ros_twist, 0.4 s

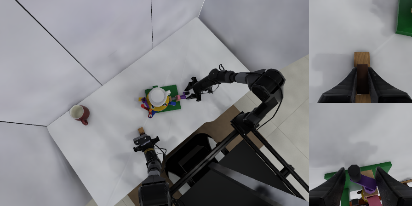R 310 -172 41, 17 52 -84, -83 53 16, 47. L 287 184 35, 67 -16 -72, -25 -97 -1, 16. Camera 240 140 1022, 15 -12 -98, -63 -78 0

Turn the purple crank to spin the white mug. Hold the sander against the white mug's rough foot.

right_twist: {linear: {x: -0.009, y: -0.041, z: 0.064}, angular: {x: 0.00, y: -0.01, z: -0.01}}
right_gripper: {position: 0.048}
left_twist: {linear: {x: 0.001, y: -0.001, z: -0.006}, angular: {x: 0.00, y: 0.00, z: 0.00}}
left_gripper: {position: 0.000}
